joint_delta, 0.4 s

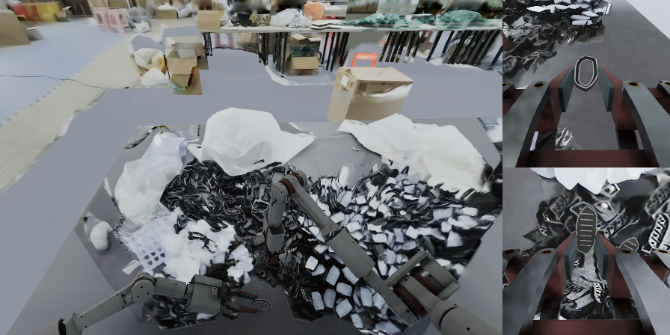R joints 142 -94 -130 -65 32 108 -61, 522 -61 35, -1 3 -100, 98 21 0, 21. L joints -90 -69 143 -107 -58 43 54, 384 -6 19, 2 -88 -48, -100 -3 1, 29. Torso joints 601. Base. Camera 113 0 785, 76 0 -65, 1 -100 1

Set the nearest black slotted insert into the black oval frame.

R505501505486502525502496 L500500500500500500500494 B500500500
